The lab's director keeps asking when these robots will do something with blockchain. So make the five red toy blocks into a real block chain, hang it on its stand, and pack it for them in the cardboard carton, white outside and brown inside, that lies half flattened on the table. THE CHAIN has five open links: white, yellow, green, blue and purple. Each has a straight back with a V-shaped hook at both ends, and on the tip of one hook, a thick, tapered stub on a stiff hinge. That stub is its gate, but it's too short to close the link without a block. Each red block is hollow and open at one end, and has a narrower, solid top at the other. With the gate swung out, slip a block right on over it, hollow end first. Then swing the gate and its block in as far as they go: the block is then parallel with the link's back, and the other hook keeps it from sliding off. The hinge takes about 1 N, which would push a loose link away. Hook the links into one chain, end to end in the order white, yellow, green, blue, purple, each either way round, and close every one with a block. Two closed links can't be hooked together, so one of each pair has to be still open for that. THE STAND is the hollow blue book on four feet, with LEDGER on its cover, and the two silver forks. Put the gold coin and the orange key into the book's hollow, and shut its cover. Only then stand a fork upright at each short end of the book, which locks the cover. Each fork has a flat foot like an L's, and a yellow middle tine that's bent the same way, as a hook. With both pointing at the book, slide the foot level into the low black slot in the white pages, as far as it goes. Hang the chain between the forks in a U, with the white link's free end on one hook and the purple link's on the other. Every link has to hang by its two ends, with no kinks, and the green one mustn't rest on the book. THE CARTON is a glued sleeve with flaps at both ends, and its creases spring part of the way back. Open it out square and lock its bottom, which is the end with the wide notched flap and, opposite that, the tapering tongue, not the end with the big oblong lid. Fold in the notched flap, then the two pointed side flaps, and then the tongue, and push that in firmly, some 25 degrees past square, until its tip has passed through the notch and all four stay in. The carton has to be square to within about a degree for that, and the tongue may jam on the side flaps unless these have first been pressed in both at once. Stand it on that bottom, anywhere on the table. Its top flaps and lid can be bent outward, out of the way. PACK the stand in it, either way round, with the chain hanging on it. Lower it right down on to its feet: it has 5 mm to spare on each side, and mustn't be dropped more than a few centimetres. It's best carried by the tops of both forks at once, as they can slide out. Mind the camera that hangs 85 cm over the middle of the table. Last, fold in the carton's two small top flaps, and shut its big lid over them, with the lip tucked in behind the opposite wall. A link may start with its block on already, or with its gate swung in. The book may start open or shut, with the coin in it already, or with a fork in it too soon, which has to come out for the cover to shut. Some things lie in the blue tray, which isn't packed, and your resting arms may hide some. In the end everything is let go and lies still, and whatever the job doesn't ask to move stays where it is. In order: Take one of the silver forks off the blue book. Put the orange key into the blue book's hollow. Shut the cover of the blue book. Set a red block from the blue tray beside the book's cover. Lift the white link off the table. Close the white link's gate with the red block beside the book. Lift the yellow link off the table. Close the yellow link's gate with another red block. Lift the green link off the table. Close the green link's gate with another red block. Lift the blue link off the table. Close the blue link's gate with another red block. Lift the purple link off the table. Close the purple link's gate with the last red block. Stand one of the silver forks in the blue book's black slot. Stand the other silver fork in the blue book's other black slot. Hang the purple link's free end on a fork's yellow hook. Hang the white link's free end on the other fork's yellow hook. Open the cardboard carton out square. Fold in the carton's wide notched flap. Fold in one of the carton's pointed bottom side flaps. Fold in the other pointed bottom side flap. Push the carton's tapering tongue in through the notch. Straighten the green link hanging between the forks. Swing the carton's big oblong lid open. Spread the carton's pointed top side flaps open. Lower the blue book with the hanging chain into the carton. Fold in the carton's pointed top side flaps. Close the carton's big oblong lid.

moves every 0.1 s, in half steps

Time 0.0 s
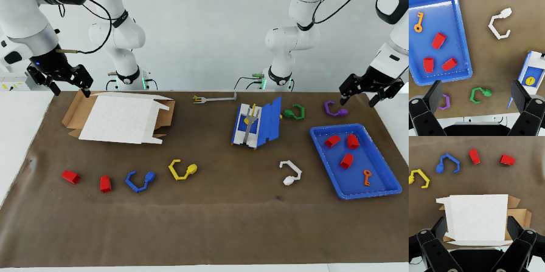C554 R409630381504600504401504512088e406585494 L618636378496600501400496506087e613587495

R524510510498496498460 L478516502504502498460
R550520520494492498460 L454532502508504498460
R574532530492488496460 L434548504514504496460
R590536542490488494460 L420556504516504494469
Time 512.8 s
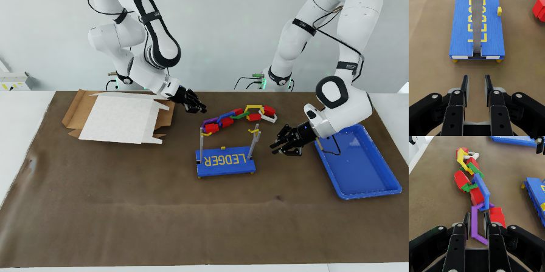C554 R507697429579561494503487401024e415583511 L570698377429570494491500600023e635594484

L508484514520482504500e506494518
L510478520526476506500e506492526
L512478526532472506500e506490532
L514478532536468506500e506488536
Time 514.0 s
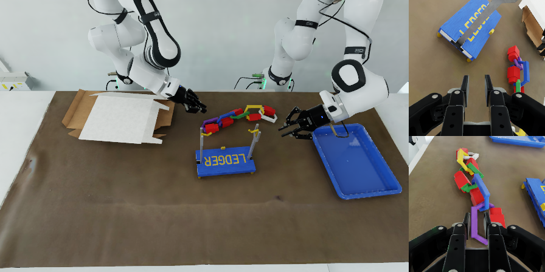C554 R507697429580560494503487401024e415583511 L578685390423563497451443566023e637590499

L520496556566450502500e478484548
L520500556568448500500e474486546
L520504558570448500500e472486544
L518506560572448500500e468486542
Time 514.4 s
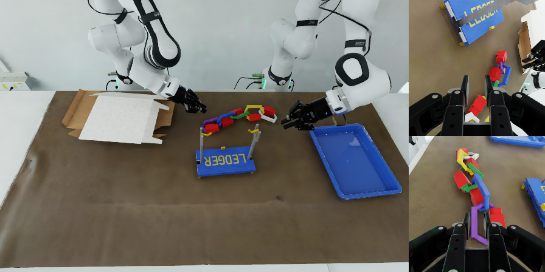C554 R507697429580560494503487401024e415583511 L581683398422562499441425530023e634588505

L518510560574448498500e466488538
L518514558574448498500e466490534
L516518558574448496500e464490530
L516520558576448496500e464492526
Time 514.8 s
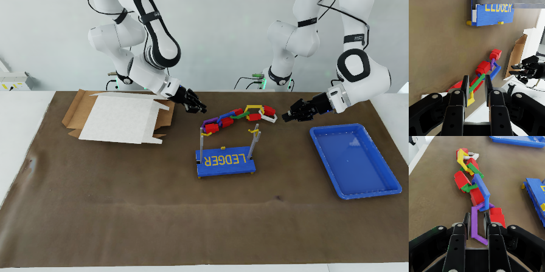C554 R507697429580560494503487401024e415583511 L583684406421561503439422487023e629586510

L514522558576448496500e462492522
L514524556574450496500e462492518
L512526554572452496500e464494516
L512528552572452494500e466494512
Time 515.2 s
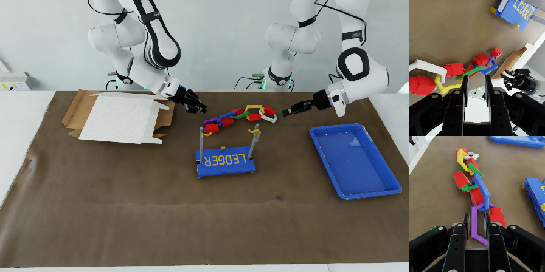C554 R507697429580560494503487401024e415583511 L585686414420560506447434446023e624585512

L510528552570454494500e466496510
L508528550568456494500e468496508
L508526548566460496500e470496506
L506526544562462496500e472498502
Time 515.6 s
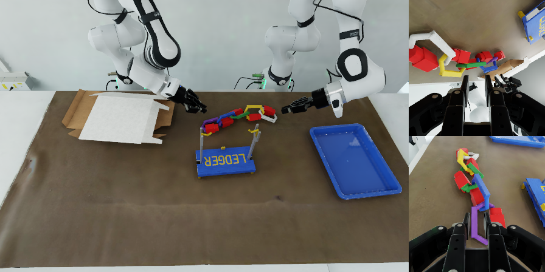C554 R507697429580560494503487401024e415583511 L587689421419558509460457419023e620585513

L506524542558464494500e474498502
L504524538552468494500e476498502
L504522536548472494500e478498502
L502520532542474494500e482498502
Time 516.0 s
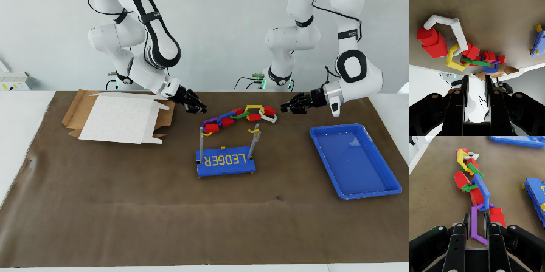C554 R507697429580560494503487401024e415583511 L587691425418555511473479406023e617585512

L502518526536478496500e484500502
L502516522530482496500e488500502
L502514518522488496500e490500502
L502512514516490494500e492500504
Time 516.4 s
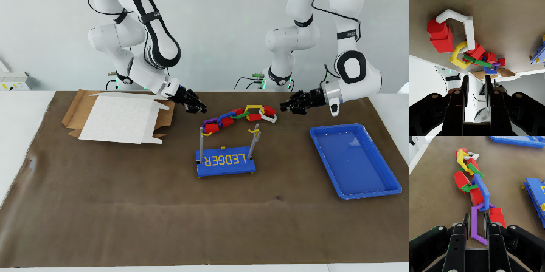C554 R507697429580560494503487401024e415583511 L588692428417554512479489403023e616585512

L500510510512494494500
L498508508510494494500
L498508508508496494500
L500508508508496496500
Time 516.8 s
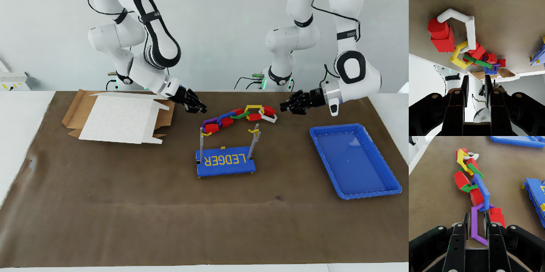C554 R507697429580560494503487401024e415583511 L587693428417554512479490403023e616585512

L502508508508496496500
L502508508508494496500
L502508508508494494500
L502508508508496494500
L500508508508496494500
L500508508508496494500
L500508508508496494500
L500508508508496494500
L502508508508496494500
L502508508506496496500
L504508508
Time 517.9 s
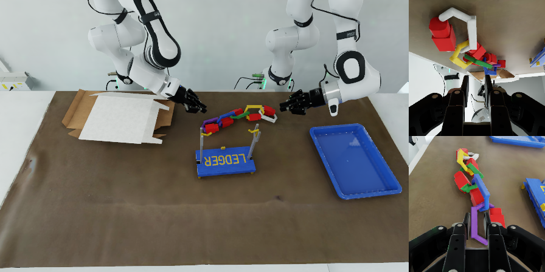C554 R507697429580560494503487401024e415583511 L587693428417554513481493402023e615584512

L504506506
L502506506
L502504504
L502504504
R508514500 L498514504
R518528498 L492522506
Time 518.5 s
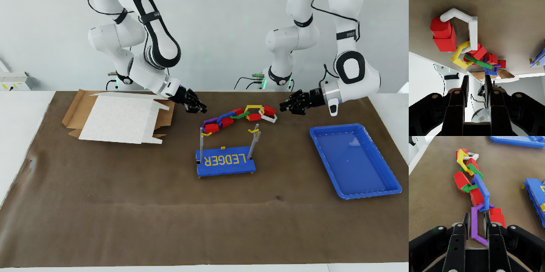C554 R507697429580560494503487401024e415583511 L587693429417554513481493402023e615585511

R524540498 L482538508
R528548496 L476550506
R524540496 L480548504
R522536494 L482548502
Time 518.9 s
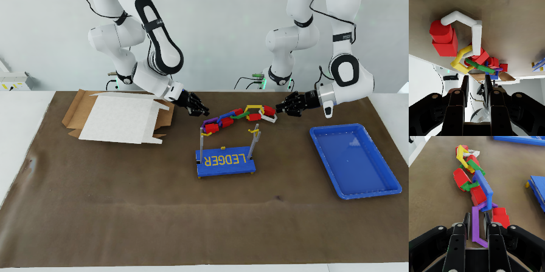C554 R510703429580560495503487401024e417584505 L584698430417554513482496402023e615585510

R520528496 L484544500496500496500
R518524496 L484542500494502496500
R516520498 L484538500494502496500
R514516498 L486534502494502496500
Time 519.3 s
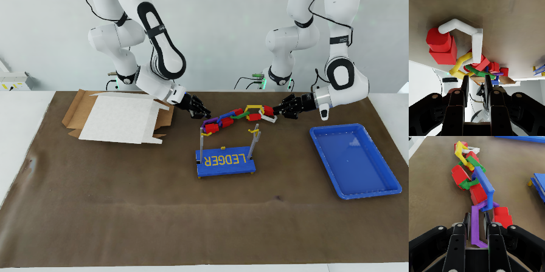C554 R512706428580560495503487401024e419585501 L582702430417554513482496402023e615585507

R510512500 L488530500494502496500
R508506500 L488530500494502496500
R506504500 L488530500494502496500
R504502500 L490528500494502496500
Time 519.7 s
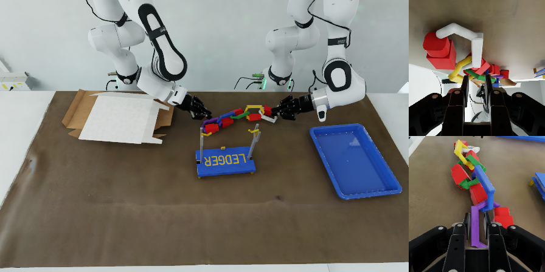C554 R513707428580560495503487401024e420585499 L581704430417554512483496402023e615585506

R504502500 L492524500494502496500
R504502502 L496520500494502496500
R504502502 L496518500494502496500
R504502502 L498516500494502496500
L496516500494502496500
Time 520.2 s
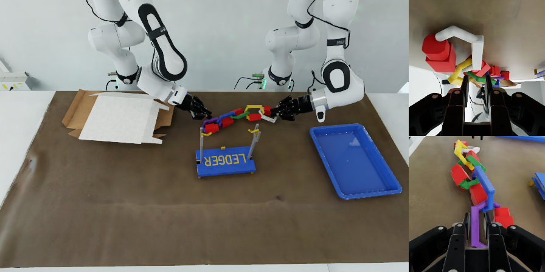C554 R513707428580560495503487401024e420585499 L580705430417554512482496402023e615585505

L498516500494502496500
L496516500494502496500
L498514500494502496500
L498514500494502496500
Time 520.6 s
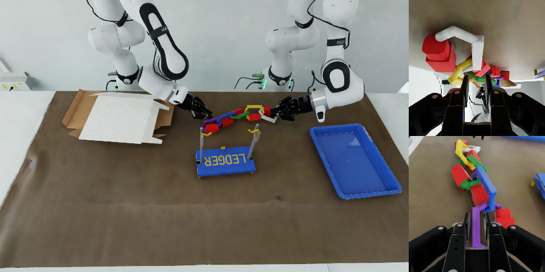C554 R514707429579560495503487401024e420585500 L580705430417554512482496402023e615585505

R496502496 L498514500494502496500
R496502496 L498514500494502496500
R496500496 L498514500494502496500
R498500496 L496512500
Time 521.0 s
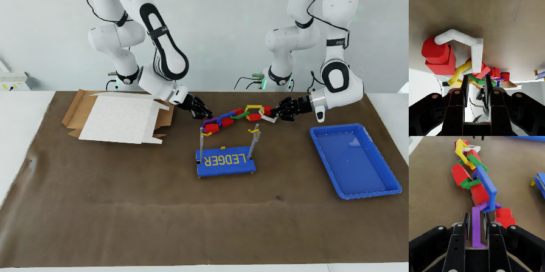C554 R514707429579561495503487401024e420585500 L580706430417555512482494402023e615585505

R498500496 L496508500
R498500496
R496500496
R496500496
R496500496
R496500496
R496500496
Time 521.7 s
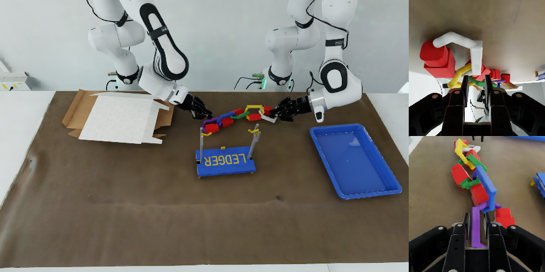C554 R514707428579561494503487401024e420585499 L580707430418556512481493402023e615585505

hold
hold
hold
hold
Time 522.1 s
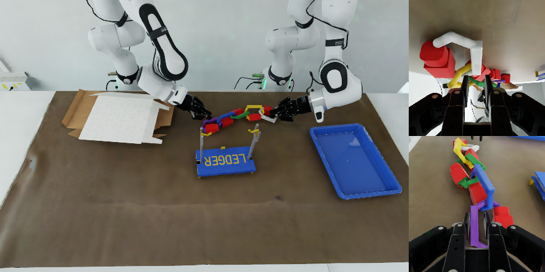C554 R513707428579561494503486401024e420585499 L580707430418556512481493402023e615585505

R502498502
R504504502 L500506500
R506512502 L498512500
R508518500 L494518502
R510522498 L492522502
R510524498 L492524502
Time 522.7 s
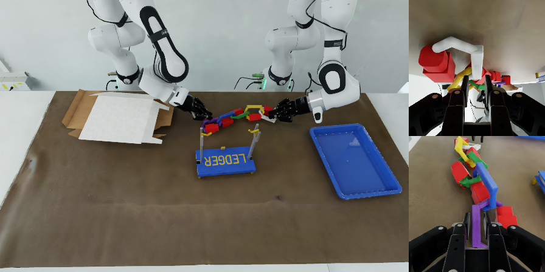C554 R514709429580560495503487401024e421586497 L579709431418556511482493402023e615585504

R510522496 L494522500
R508518496 L494518500
R506518496 L494518498
R506518496 L494518498
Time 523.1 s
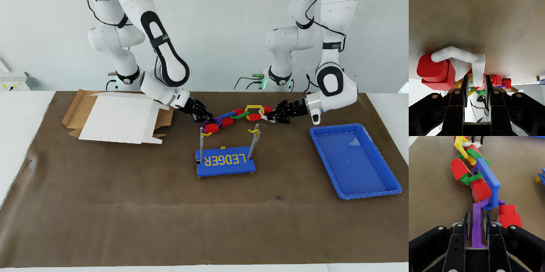C554 R515712428580560495504487401024e422587494 L578712431418556511482493402023e615585502

R506516498 L494514500
R504512498 L494510500
R502506498 L496506500
L496502498
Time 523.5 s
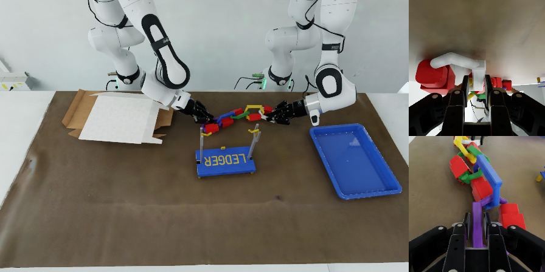C554 R516714428580560495504487401024e423588492 L578713431418556511482493402023e615586500

hold
hold
hold
hold
hold
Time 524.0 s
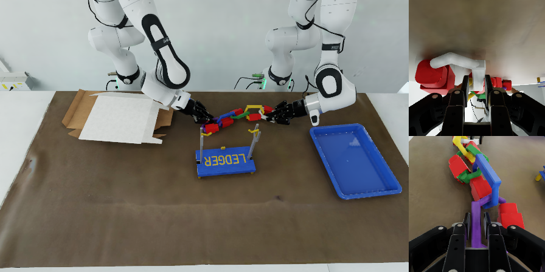C554 R516714428580560494503487401024e423588492 L578713431418556511482493402023e615586500

R502502500 L496500498
L494500496
R504502500500498500476 L496500496502500500476
R504502500500498500476 L498500496502500500476
